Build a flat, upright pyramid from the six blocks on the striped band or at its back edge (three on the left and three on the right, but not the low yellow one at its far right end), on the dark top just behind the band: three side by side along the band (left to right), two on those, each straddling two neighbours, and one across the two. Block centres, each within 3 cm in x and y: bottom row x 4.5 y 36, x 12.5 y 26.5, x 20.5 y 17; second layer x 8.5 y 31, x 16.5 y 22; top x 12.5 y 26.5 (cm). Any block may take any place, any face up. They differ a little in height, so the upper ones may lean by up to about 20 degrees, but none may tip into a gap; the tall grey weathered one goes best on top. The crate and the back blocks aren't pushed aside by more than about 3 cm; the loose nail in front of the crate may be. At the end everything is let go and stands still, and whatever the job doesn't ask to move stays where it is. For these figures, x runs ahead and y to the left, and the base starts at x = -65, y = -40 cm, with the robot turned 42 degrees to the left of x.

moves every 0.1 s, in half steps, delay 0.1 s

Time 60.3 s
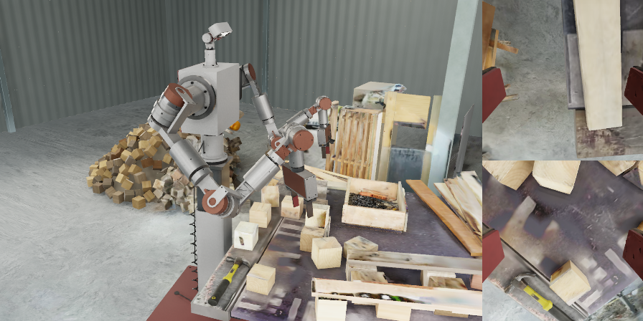C520 R557672594516598508544500410085e491651563 L618697814511599490462495408084e546667801 E500557

L473502452493500511500e508490437
L490498480e503494476
L499498496
hold
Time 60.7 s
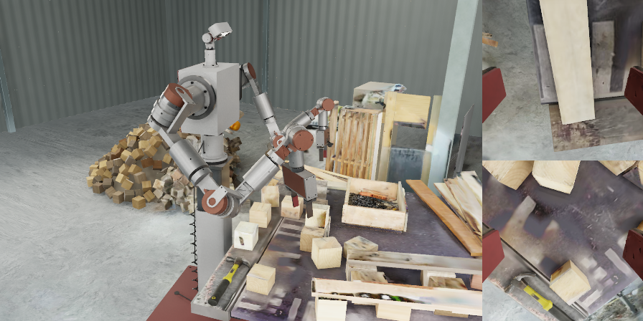C520 R557672594516598507543500410085e491651562 L613698806505599486462489408084e547666788 E500557

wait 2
L503500495e500500500
L512496484e502498499
L523494468501500496500e504498501
L535490449e503498503
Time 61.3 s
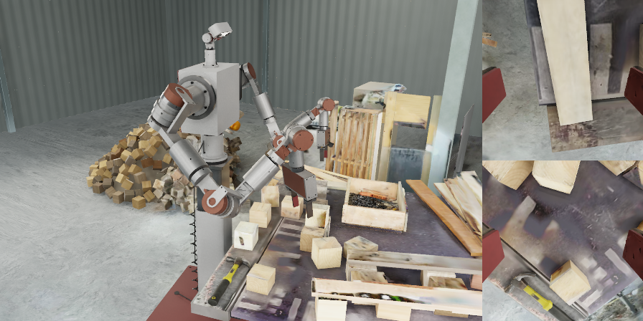C520 R557672594516598507543500410085e491651562 L615698804505599487462489408084e548666788 E500557

L538490434498500494500e508498504
L539490415498500494500e507498502
L538490398498500494500e509496501
L529492384496502495500e509496503
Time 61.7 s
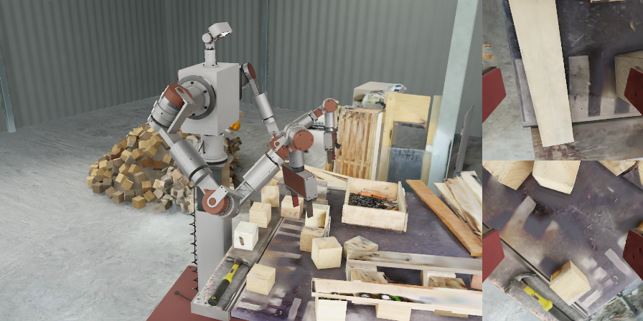C520 R557672594516598508543500410085e491651563 L623696788510598486463490408084e549665789 E500557

L517496371495502497500e509496501
L504502363494500500500e511496501
L489506357494500502500e510494499
L472510356495502504500e511494496
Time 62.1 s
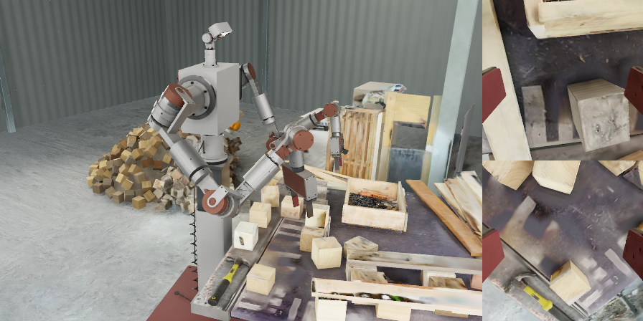C520 R557672594516598508544500410085e491651563 L626695760511598482464487408084e551665789 E500557

L454516359494502508500e510496497
L440522368495500510500e509496495
L429526378497500511500e506496494
L420528391497500511500e505498494
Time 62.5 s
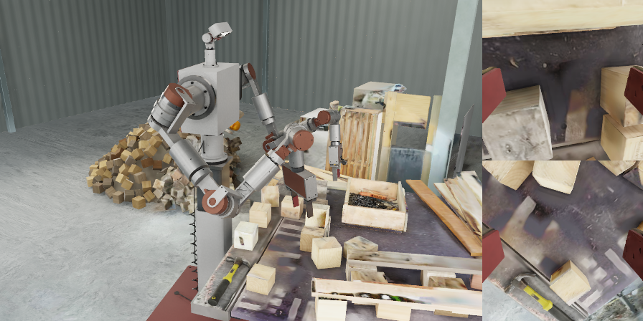C520 R557672594516598508544500410085e491651563 L616699731506597478466481408084e553664788 E500557

L417528406500500513500e503498495
L418528423500500513500e505498494
L425526440501498510500e503498497
L436522455503498510500e501498497
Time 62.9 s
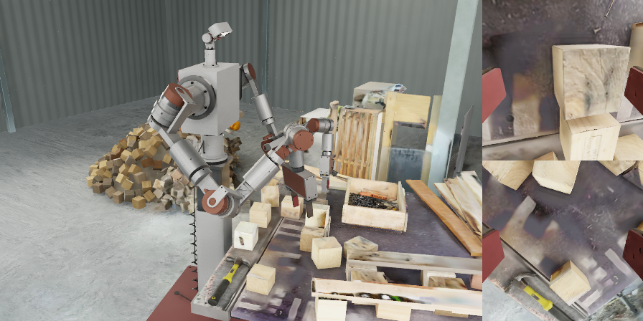C520 R557672594516598508543500410085e491651563 L599705712497597477469478407084e554663787 E500557

L453516469502500508500e501498496
L472508484e499500498
L488504495e499500503
hold
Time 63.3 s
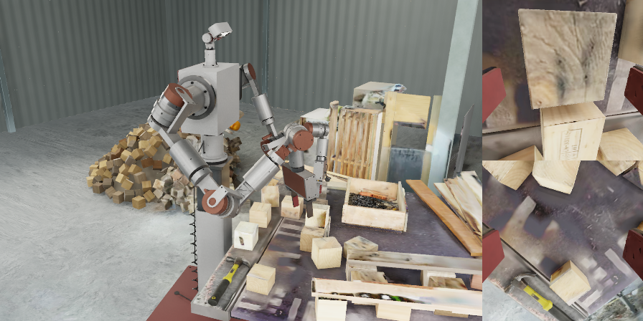C520 R557672594516598507543500410085e491651563 L590708707493598479471478407084e554663786 E500557

hold
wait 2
L503508497
L506516494502500499500
L506518494
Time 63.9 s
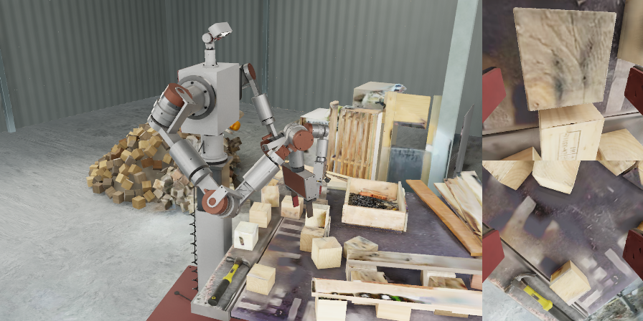C520 R557672594516598507543500410085e491651563 L591710707493598479471478407084e554663786 E500557

L503512497
L501512497504502499500
L500514500
L500512500504500499500
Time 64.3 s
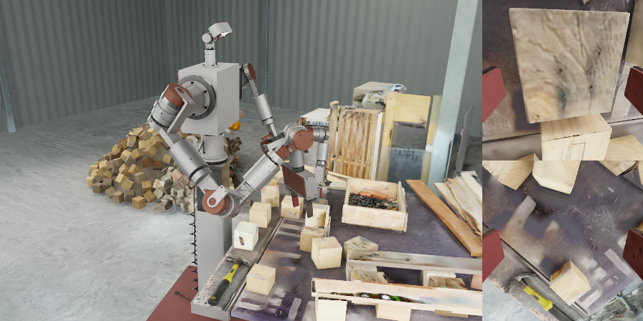C520 R557672594516598507543500410085e491651563 L591713706494598481470480407084e554663785 E500557

L500512500506500498500
L500508500
L498502494
L497500490504500499500
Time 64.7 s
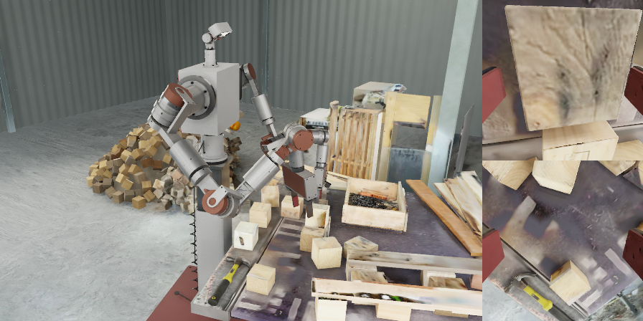C520 R557672594516598507543500410085e491651563 L591715706494598484470483406084e554663784 E500557

L497500490
L500498492504500499500
L500498494
L500500492504500499500
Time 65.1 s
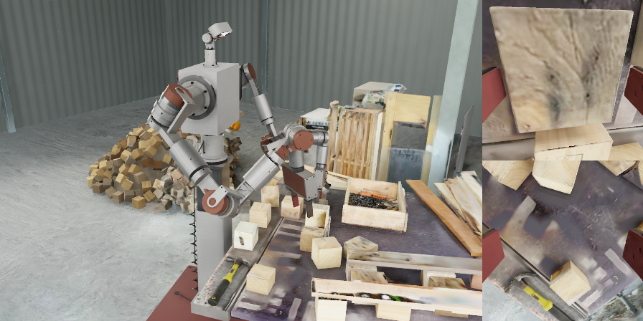C520 R557672594516598508543500410085e491651563 L590715704495599486470485406084e554662781 E500557

L498500494
L498498494e513490500
L499500496502500499500e514490504
L501500497506500498500
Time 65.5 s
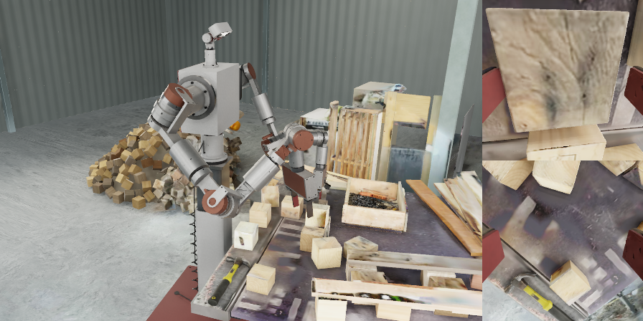C520 R557672594516598508543500410085e491651563 L590715702496599488470487405084e556661780 E500557

L499502498508500498500
L499500498507500496500
L501500497507500496500
L499502496510500497500
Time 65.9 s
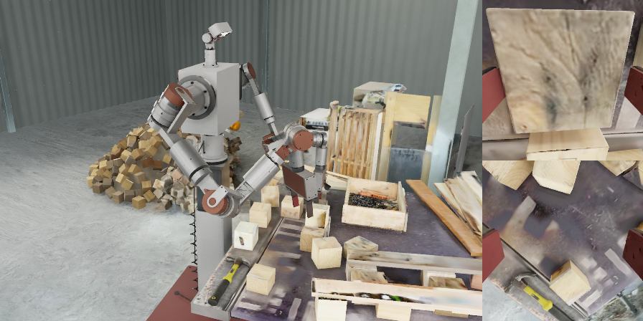C520 R557672594516598508544500410085e491651563 L590716702498600493470493405084e557660778 E500557

L499502496510500497500
L501500497506500498500
L501502497
L499502498504500499500
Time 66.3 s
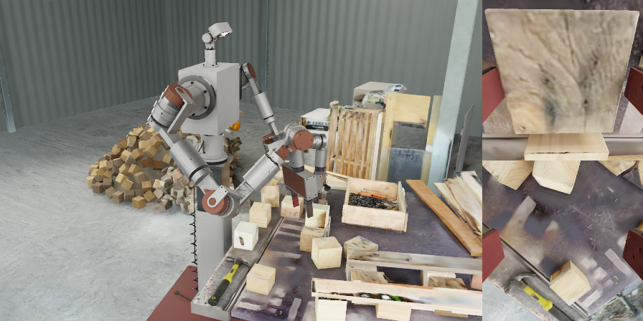C520 R557672594516598508544500410085e491651563 L590716702499600498470498405084e557659775 E500557

L499502498
hold
hold
hold
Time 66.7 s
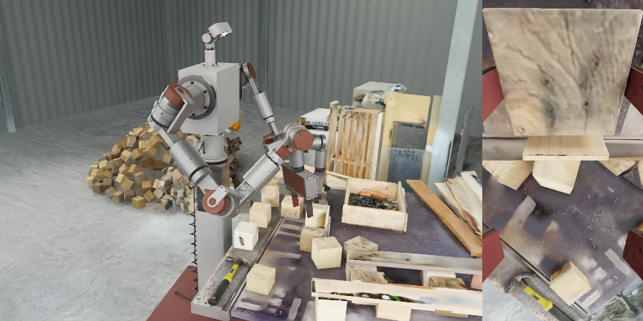C520 R557672594516598508544500410085e491651563 L590717702499600500470500405084e557658774 E500557

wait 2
L500508500
L500512500
L500512500
L500512500
L500510500
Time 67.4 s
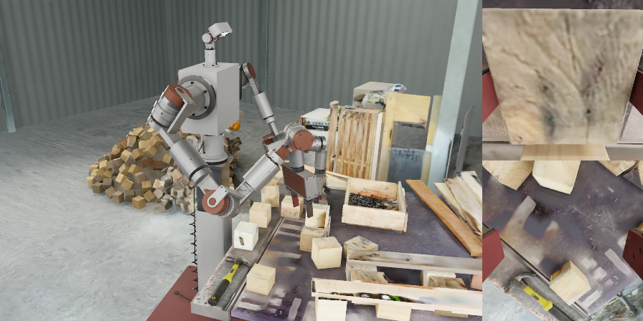C520 R557672594516598508544500410085e491651563 L590719701499600500470500405084e557659774 E500557

L500506500
hold
L498500501500502500483
L498500501500502500483
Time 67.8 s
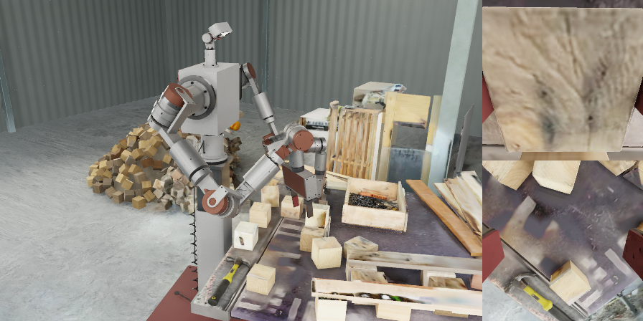C520 R557672594516598508544500410085e491651563 L590720701500600500470500405083e556659774 E500557

L500500500500500500485
L500498500500500500485
L500498500500500500485
L500496500
L500494500
L500484500
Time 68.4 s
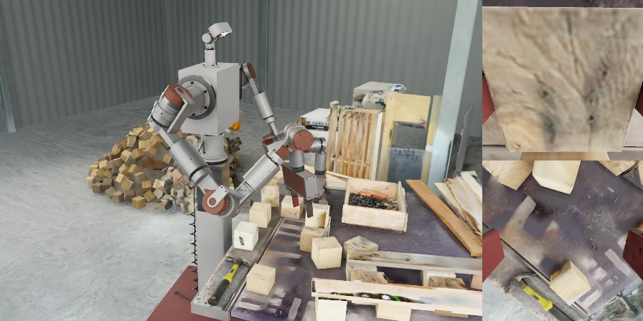C520 R557672594516598508544500410085e491651563 L590720701500600500470500405083e557659774 E500557

L500474500
L502470499
L502482499
L500492500
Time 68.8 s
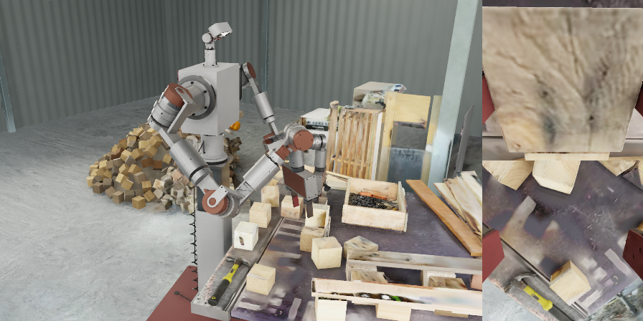C520 R557672594516598508544500410085e491651563 L590716702500600500469500405083e557658774 E500557

hold
hold
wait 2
L515500481500502500490e514482485
L540502452500504500490e536452460
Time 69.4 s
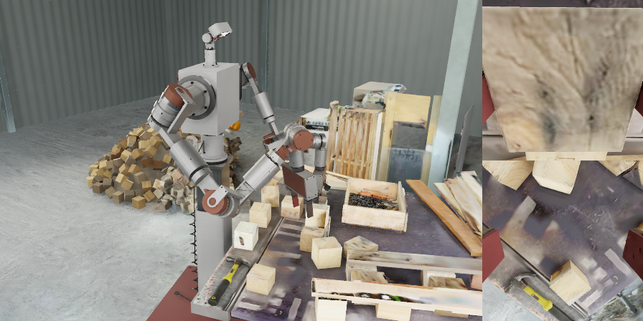C520 R557672594516598508544500410085e491651563 L590715701500600500470500405083e558657773 E500557

L546498446e538446455
L527494471e520468475
L506496494
hold
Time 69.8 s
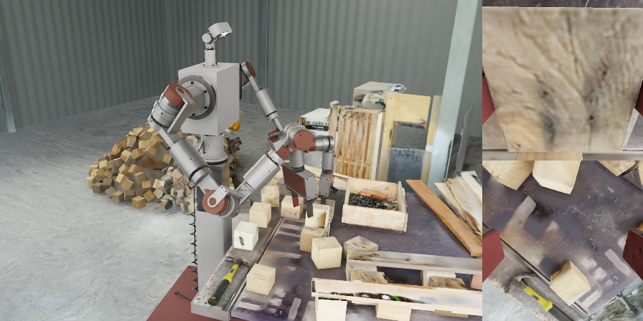C520 R557672594516598508544500410085e491651563 L597715694500600500468500405083e563650767 E500557

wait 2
L501510497
L501522497
L500516500
L500508500
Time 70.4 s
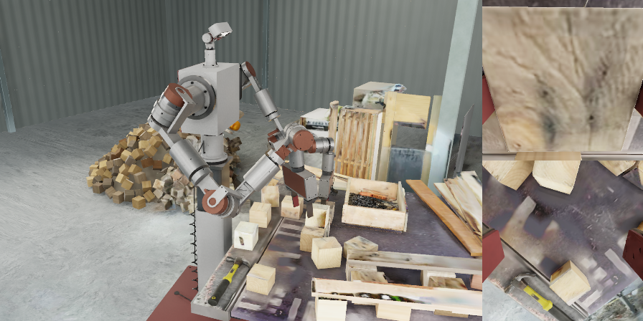C520 R557672594516598508544500410085e491651563 L597718694499600500468500405083e563650767 E500557

L500508500
L500508500
L500506500
hold
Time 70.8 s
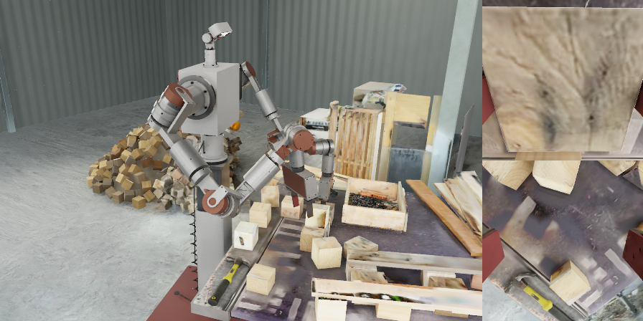C520 R557672594516598508544500410085e491651563 L597719694499600500468500405083e562651767 E500557

hold
L500498500500502500514
hold
hold
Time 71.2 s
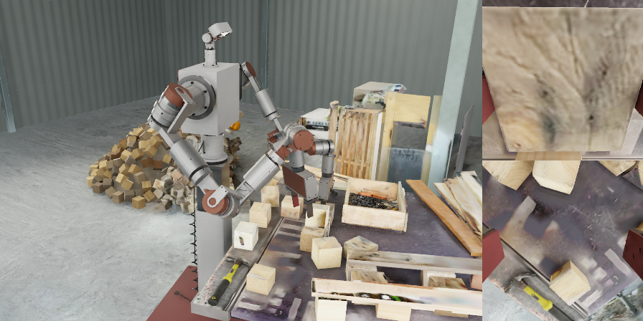C520 R557672594516598508544500410085e491651563 L597720694499600500468500405085e562651767 E500557

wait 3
L500494500
L500488500
L500480500
L500472500
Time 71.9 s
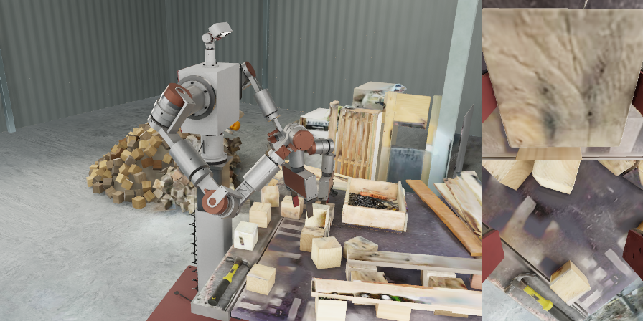C520 R557672594516598508544500410085e491651563 L597718693500600500467500406084e563650767 E500557

L500470500
L500472500
L500472500
L500470500
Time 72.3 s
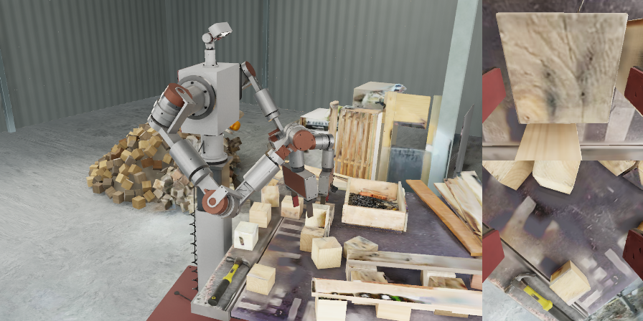C520 R557672594516598508544500410085e491651563 L596712693500600500467500406084e564649767 E500557

L502470499
L502470499
L500470500
L500482500
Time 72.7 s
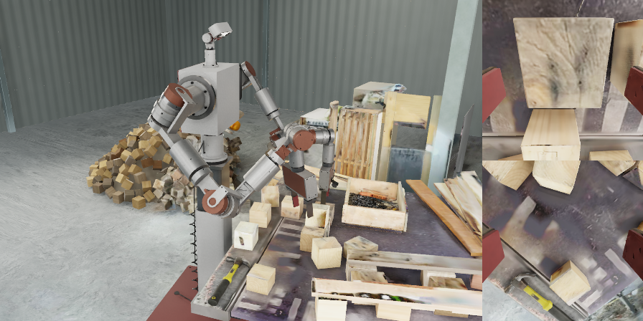C520 R557672594516598508544500410085e491651563 L597706693500600500467500406084e565648766 E500557

L499482498
L500474500
L500470500
L499470498
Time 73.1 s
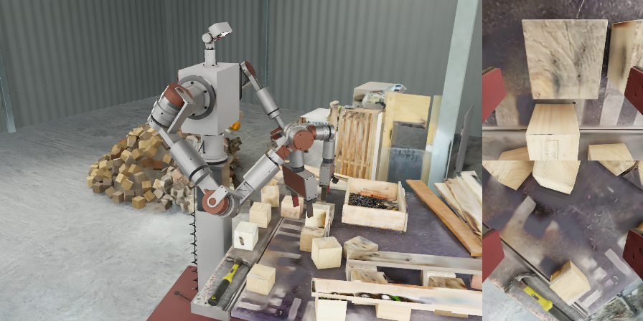C520 R557672594516598508544500410085e491651563 L597702694500600500467500406084e566647766 E500557

L502470499
L502482499
L500494500
Le508492504
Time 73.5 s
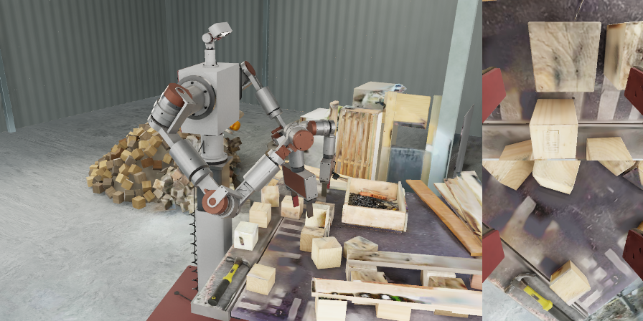C520 R557672594516598508544500410085e491651563 L597698694500600500467500406084e567645765 E500557

Le508492504
hold
hold
hold
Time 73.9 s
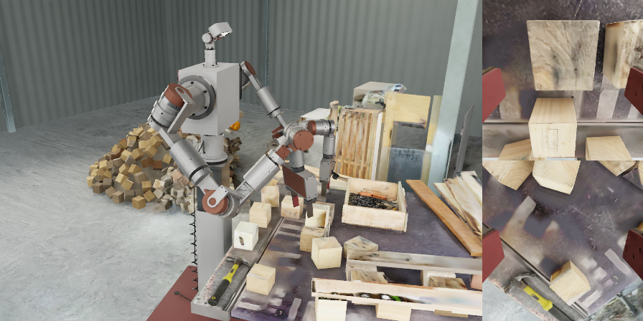C520 R557672594516598508544500410085e491651563 L596697693499600500467500406084e567645766 E500557

L492506502502500499500e494506500
L473522513506504494500e474528498
L447538525514506490500e445554498
L422546532517506486500e419572496
L405540538514504485500e401580497
